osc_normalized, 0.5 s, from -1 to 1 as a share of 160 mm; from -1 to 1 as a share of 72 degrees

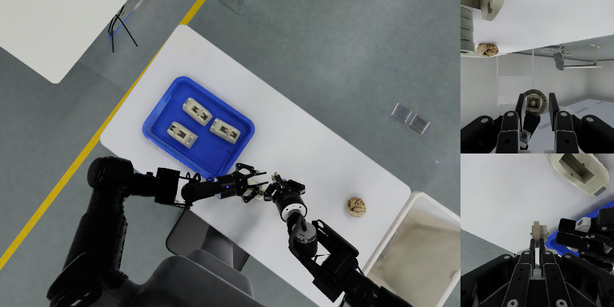R 347 -15 177, 35 35 -87, -71 71 0, 8. L 325 22 142, 67 -68 -30, 71 71 0, 30. Camera 306 148 1003, 3 2 -100, 56 -83 0

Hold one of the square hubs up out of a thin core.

[0.000, 0.000, 0.000, 0.000, 0.000, 0.000, 1.00, 0.007, -0.014, 0.010, 0.000, 0.000, 0.000, 0.33]
